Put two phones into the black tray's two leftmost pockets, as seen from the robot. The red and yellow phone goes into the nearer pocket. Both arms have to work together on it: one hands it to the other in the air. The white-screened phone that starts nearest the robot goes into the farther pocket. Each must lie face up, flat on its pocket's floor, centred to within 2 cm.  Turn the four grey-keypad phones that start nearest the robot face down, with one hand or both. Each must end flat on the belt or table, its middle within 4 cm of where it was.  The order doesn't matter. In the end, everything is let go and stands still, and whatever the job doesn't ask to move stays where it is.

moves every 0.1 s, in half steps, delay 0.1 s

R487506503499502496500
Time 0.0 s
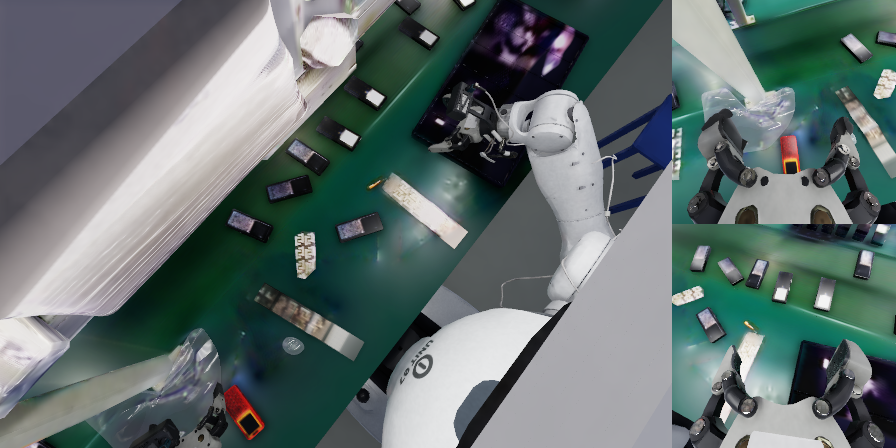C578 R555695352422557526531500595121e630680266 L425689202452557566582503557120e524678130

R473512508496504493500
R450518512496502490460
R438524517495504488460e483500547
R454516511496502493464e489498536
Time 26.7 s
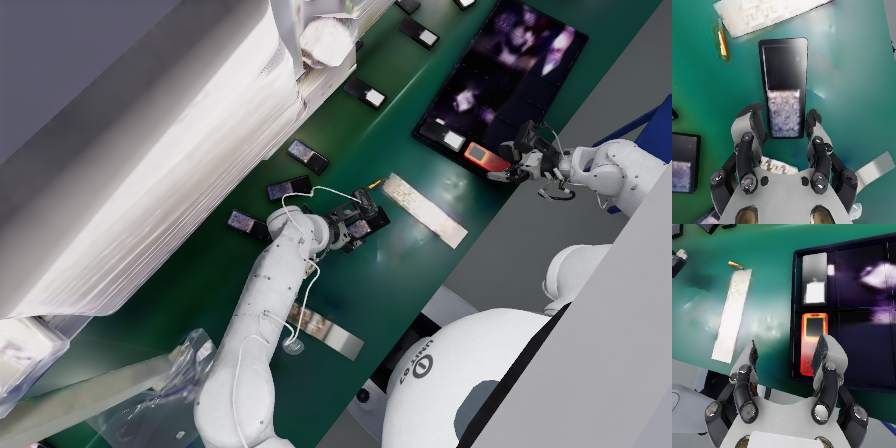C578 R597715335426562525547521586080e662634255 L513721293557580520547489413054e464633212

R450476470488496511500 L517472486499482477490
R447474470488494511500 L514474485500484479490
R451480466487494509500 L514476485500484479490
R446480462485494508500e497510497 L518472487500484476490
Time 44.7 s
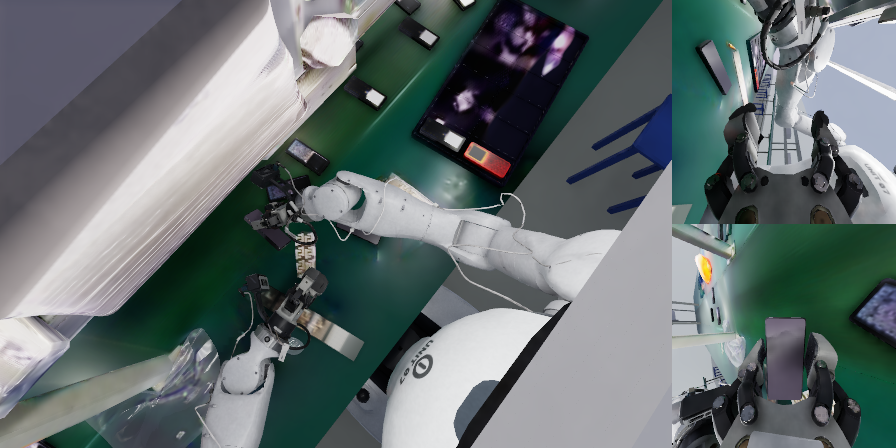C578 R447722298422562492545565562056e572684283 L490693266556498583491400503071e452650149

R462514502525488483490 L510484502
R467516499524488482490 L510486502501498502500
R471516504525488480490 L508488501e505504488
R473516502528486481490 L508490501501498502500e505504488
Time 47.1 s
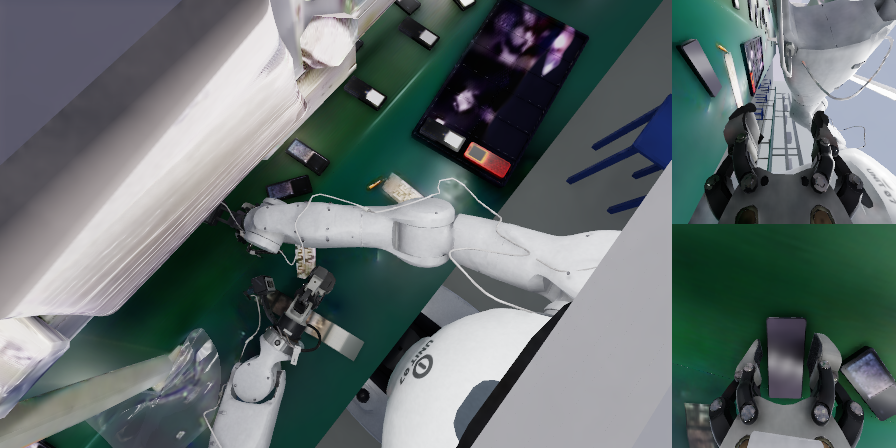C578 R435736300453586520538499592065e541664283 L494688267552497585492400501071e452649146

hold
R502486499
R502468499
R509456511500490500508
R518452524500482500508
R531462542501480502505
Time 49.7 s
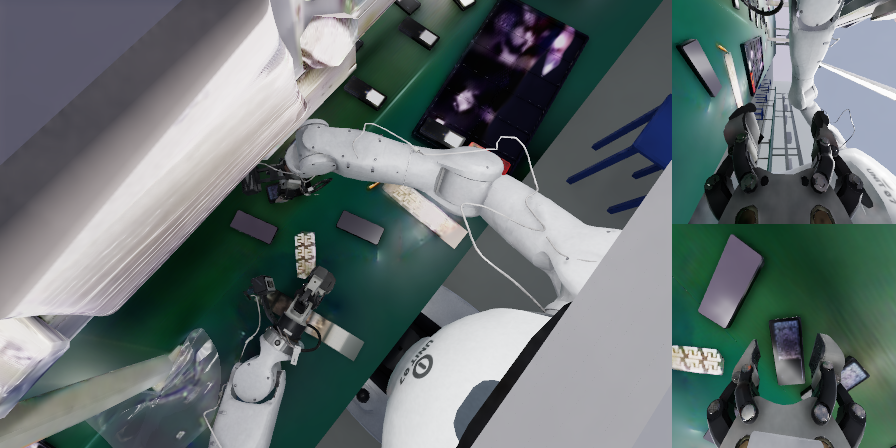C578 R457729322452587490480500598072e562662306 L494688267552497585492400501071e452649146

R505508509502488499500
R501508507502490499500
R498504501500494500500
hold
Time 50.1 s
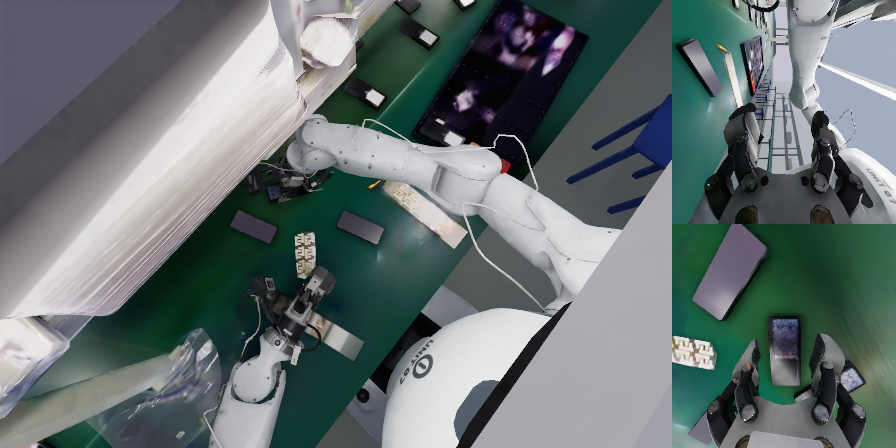C578 R458731323453587486472500596072e561661306 L494688267552497585492400501071e452649146

hold
hold
R496506498501500502493
R495516494501498502493
R498526494502498499495
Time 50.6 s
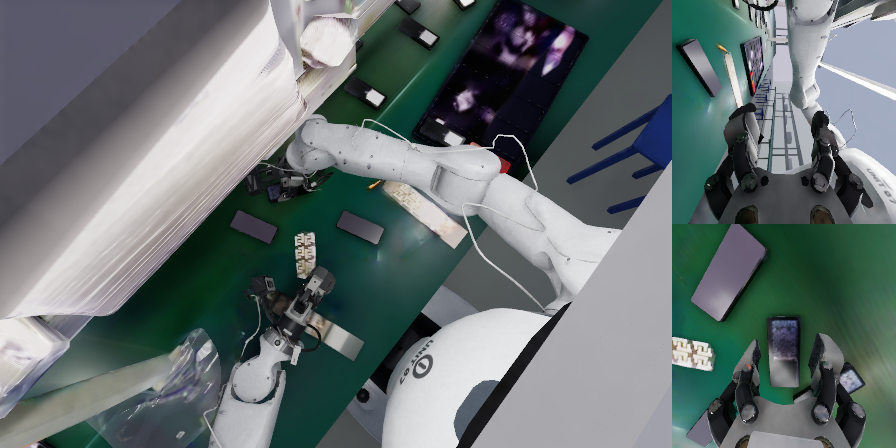C578 R457731323452587487472499596066e560661306 L494688267552497585492400501071e452649146

R503532497
R504526499
R504520499
R502512499499500498471
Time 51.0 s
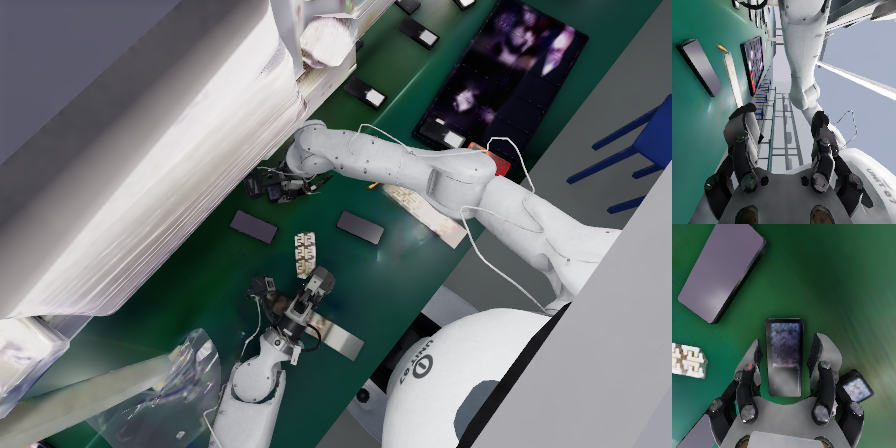C578 R457736323453587487471499596066e558661305 L494688267552497585492400501071e452649146

R502506499499500498471
R500502500500500500481
R500500500500500500482
R502486499500500500482
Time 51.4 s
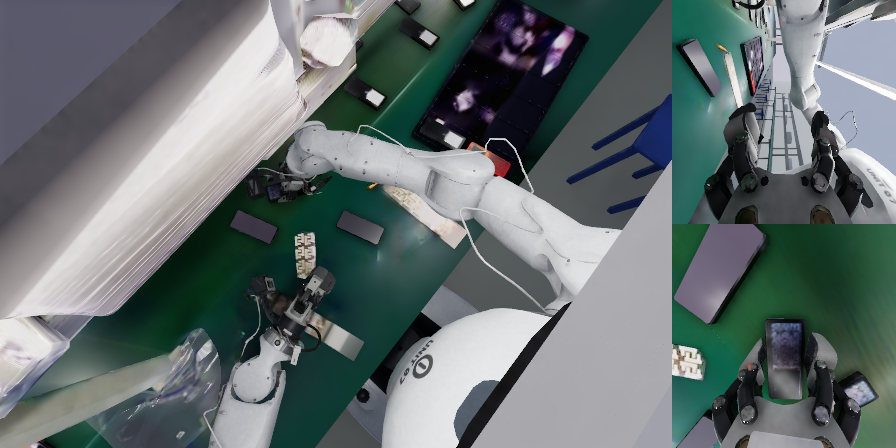C578 R457737323453587486471500596055e558661305 L494688267552497585492400501071e452649146

R502472499
R504454499493504504490
R510444496484510506490 L501502502501498502500
R522442492477516510490 L503504503501498502508
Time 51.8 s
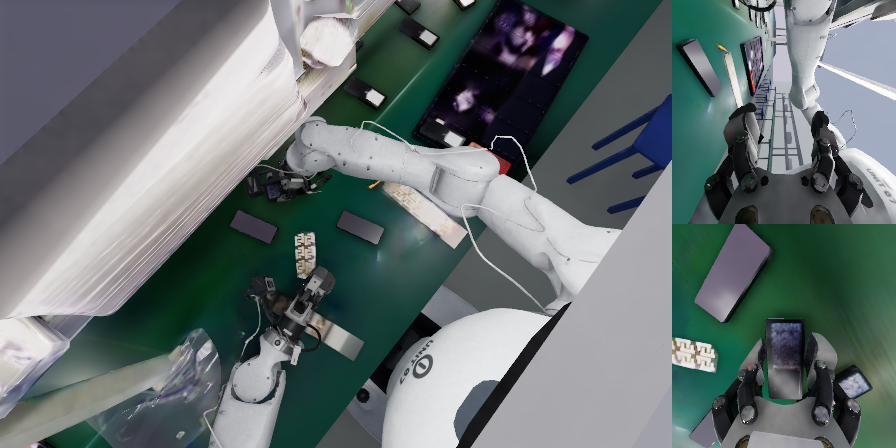C578 R458729322451586483475505597055e563662307 L494688267551497586492400501071e452650146

R531444484471518512490 L507502505502498499508
R543450479470520511490 L507504508503498500506
R548450476470520511490 L508506509
R531470484483512507490 L504506505
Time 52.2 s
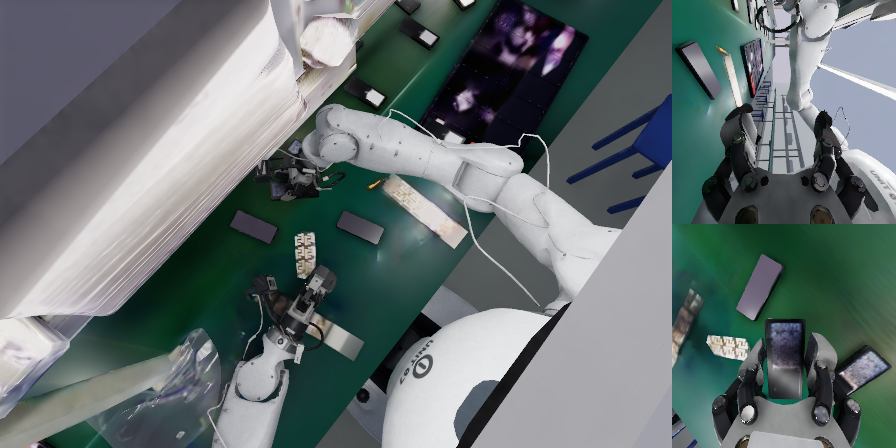C578 R465717317442576473487524596055e575665309 L495689268550496586492400500079e453651146

R532474485483512507490 L504506505500498500500
R541462474474516510490 L507508508501496502500
R535474488483512507490 L507506505
R534476484483512507490e548520485 L507506505
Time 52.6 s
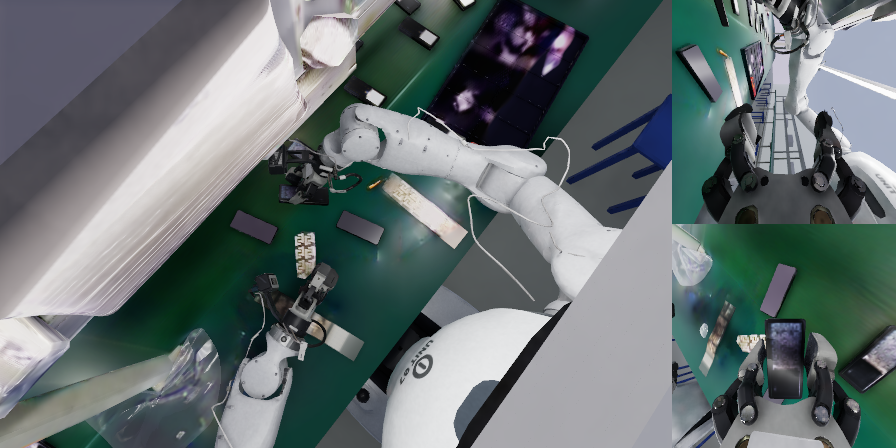C578 R472712314435569469494536593055e587668309 L496689269549496587493400499079e453652147

R540466476474516510490e561522481 L505506509
R549466473471518509490 L508508509500498500500
R546470476471518509490 L508508509501496502500
R540472476474518510490 L508508506
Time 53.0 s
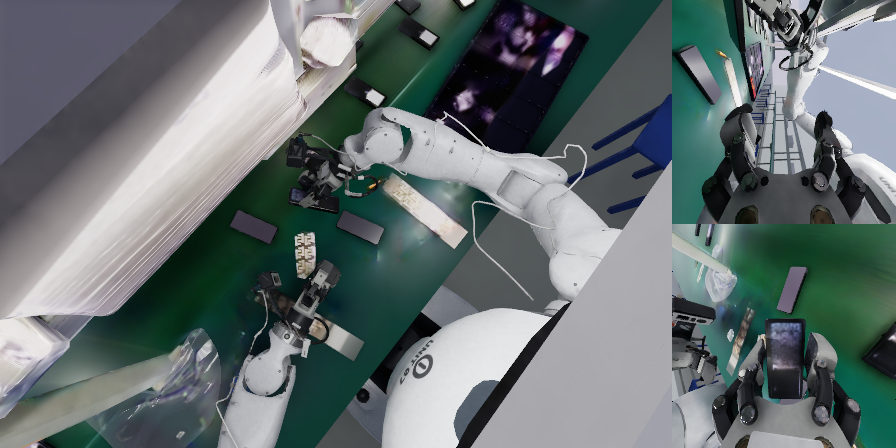C578 R479704309427558464501554584055e599671305 L497690271548496588493400499079e454653149

R538476480475518508490 L508506506
R535478480474516510490 L507506508
R533480479474516510490 L505506509501498502500
R530484482475516508490 L505506509
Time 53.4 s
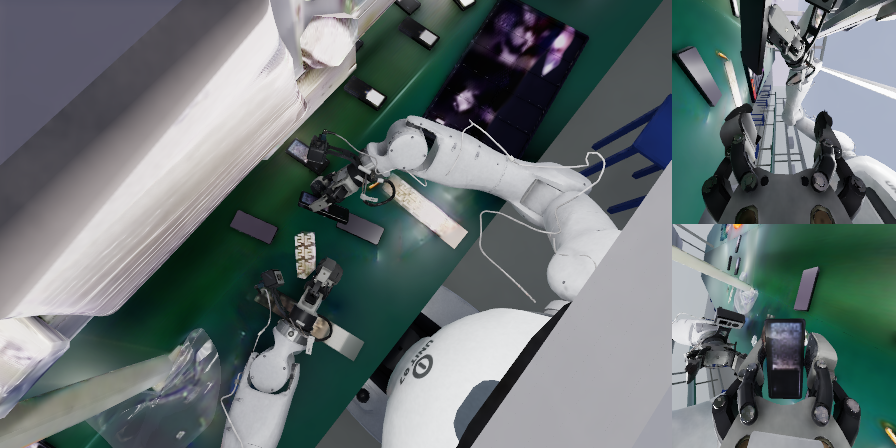C578 R485699305418545464507569572055e610673301 L498691272547495588494400498079e454654150

R527484482475516508490 L507506508500498500500
R524486485475516508490 L507506508501498502500
R524488485475516508490 L505506506
R521490484474516507490 L505506506500498500500
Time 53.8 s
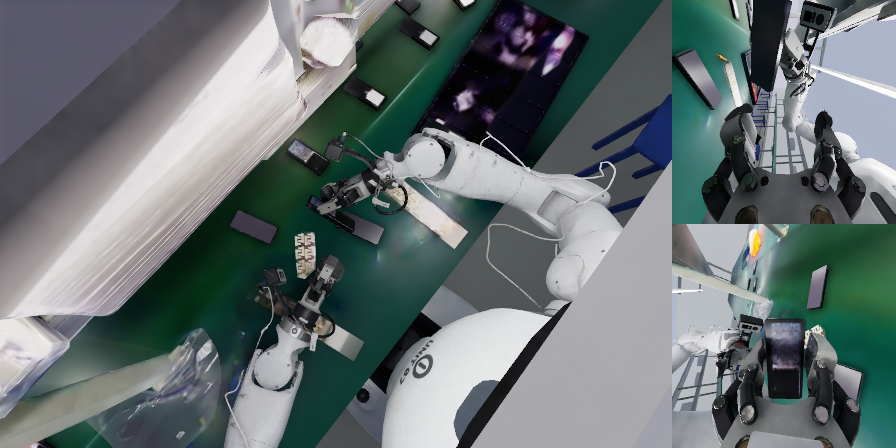C578 R490696301412534467509581558055e618674295 L499692274546495588494400497079e455655151

R518490484474516507490 L505504506500496500500
R515490484473518508490e525518446 L505504506
R514490485471518509490e522520441 L508504506501498502500
R512492487468520512490 L507504508
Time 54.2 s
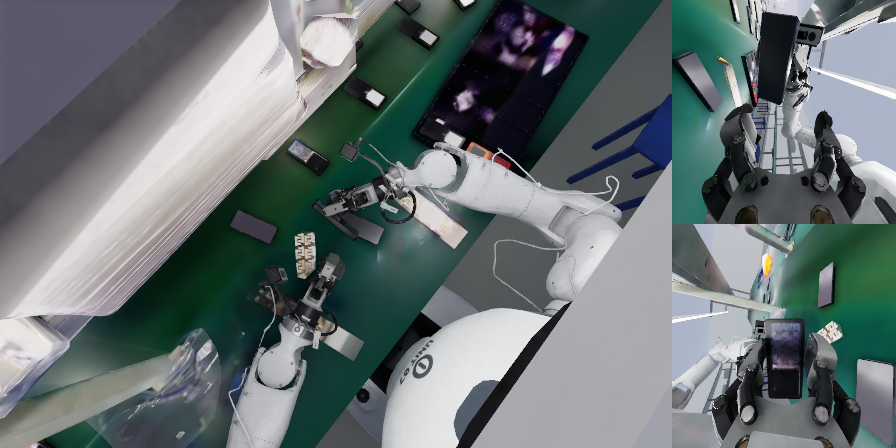C578 R492693298407522472510591539055e624676286 L500692275545495589495400496079e455656152

R512494489468520512490 L505504506
R508496488468520512490 L504502507501498502500
R505496490468520512490 L504502507
R502496490471518509490 L504502507500498500500
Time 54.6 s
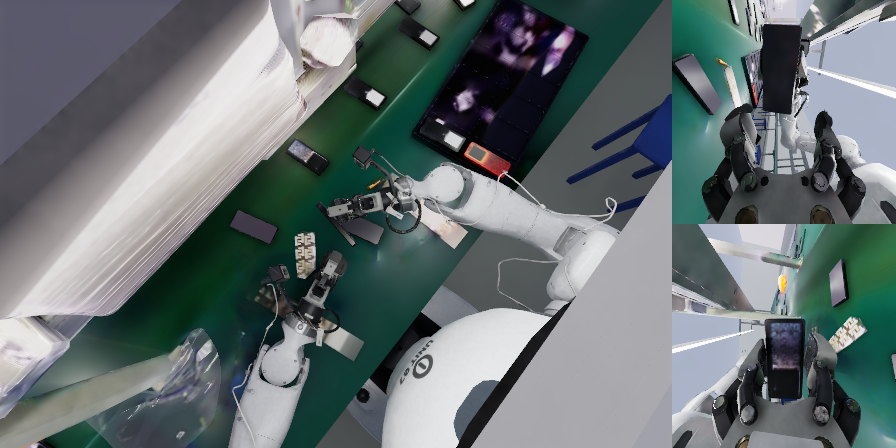C578 R494692297402509483506599516055e626680275 L501692276544494590496400496079e456657153

R502498493477516507490 L504504507500496500500e507510499
R501498492488508505490 L505502509e508512501
R498500491 L505500512
R498498494 L502498509
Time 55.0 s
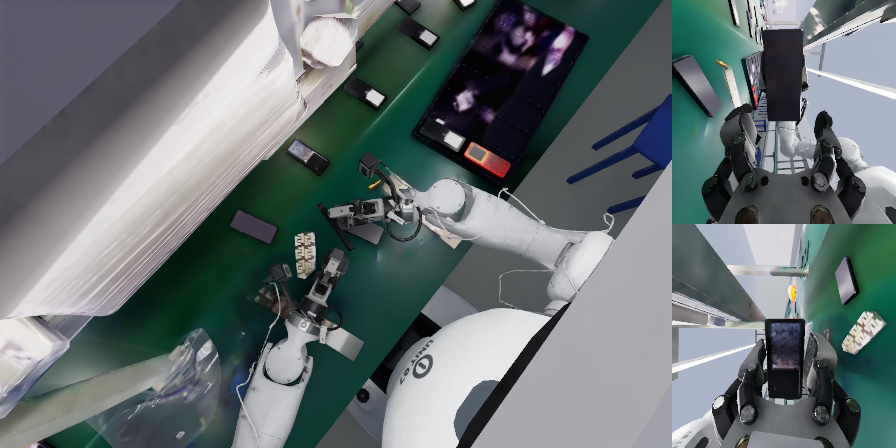C578 R493692295401504489503600506055e627681269 L502692278543494590495400496079e457659153

R496498493 L502502509
R496498493 L502502511
R496498490 L502500511
R498498491 L502500511
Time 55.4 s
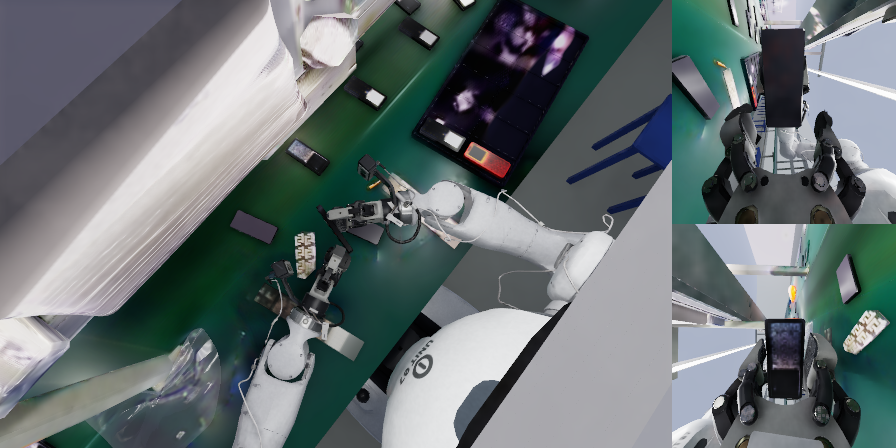C578 R493692294401504489503600506055e627681268 L503692279543494590495400496079e457659154

R498498494 L501500507500500503460
L498498504500500503460
L497498503501500502468
L498496501503500500481
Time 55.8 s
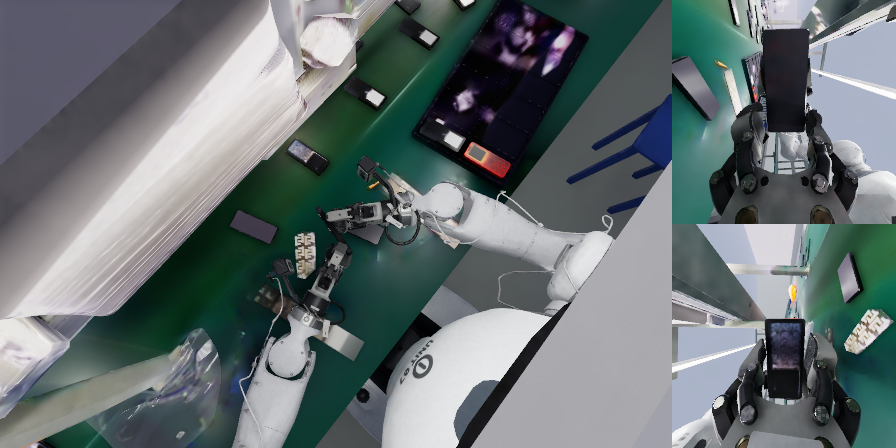C578 R493692293401504489503600506055e626682268 L503693280543495590496400496055e457660155

L498496501503500500481
L498496501500500500481
L498496501
hold
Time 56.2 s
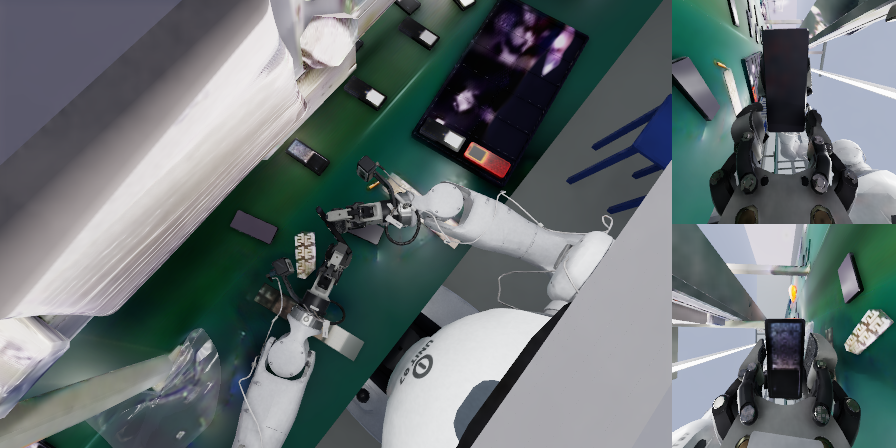C578 R492692293401504489503600506055e626682268 L503692280543495590496400496055e457660155

hold
hold
R502502499500500500518
R502502499500500500518
